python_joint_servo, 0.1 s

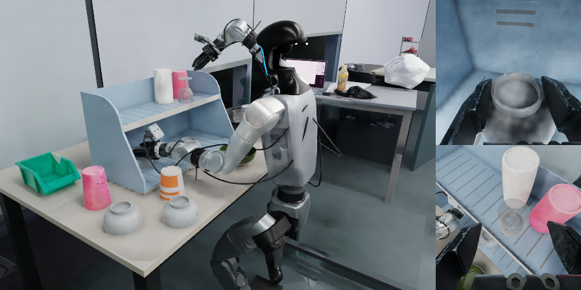R joints -124 -51 64 43 62 74 44, 401 -94 344, 59 49 -65, 64 -77 0, 76. L joints -39 16 -11 28 -23 4 22, 468 175 82, 98 17 -11, 17 -98 1, 56. Camera -343 922 528, 49 -78 -37, -85 -53 0
right.servo_j([-2.168, -0.897, 1.109, 0.758, 1.084, 1.288, 0.761])
right.gripper.move(0.076)
left.servo_j([-0.679, 0.284, -0.194, 0.487, -0.402, 0.066, 0.388])
left.gripper.move(0.056)

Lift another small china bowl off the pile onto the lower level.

left.servo_j([-0.747, 0.277, -0.206, 0.551, -0.403, 0.111, 0.372])
left.gripper.move(0.038)
